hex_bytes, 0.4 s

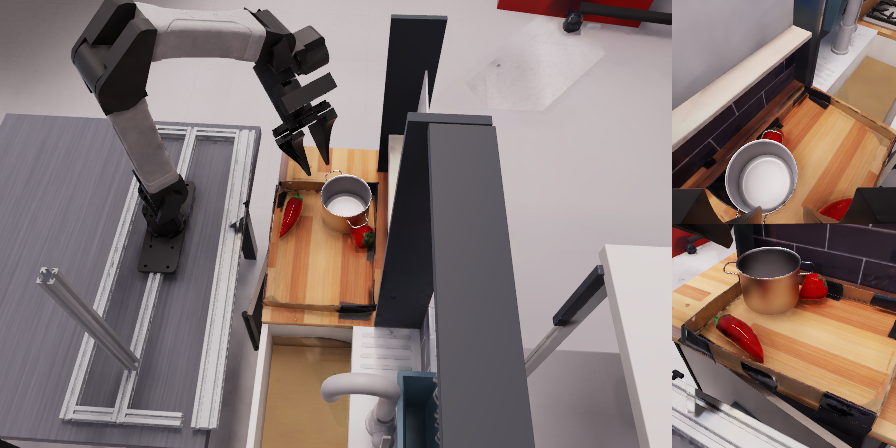R -32 810 626, 48 59 -64, -81 2 -59, 37. Camera 934, 0 85 53, 100 -1 0

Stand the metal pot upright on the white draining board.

76D7F67FD77C81C87B7DD
